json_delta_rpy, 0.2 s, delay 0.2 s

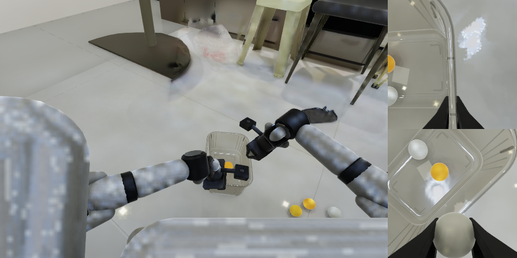R 496 -160 162, 26 22 -94, 62 -79 -1, 33. L 391 -38 118, 4 -35 -94, -98 15 -10, 7. Base. Camera 63 58 744, 69 0 -72, 0 -100 0

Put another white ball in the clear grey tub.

{"right": {"position": {"x": 10.0, "y": 26.2, "z": -3.2}, "rotation": {"roll": 0.6, "pitch": 0.1, "yaw": 3.4}, "grip": 0.31}, "left": {"grip": 0.03}}
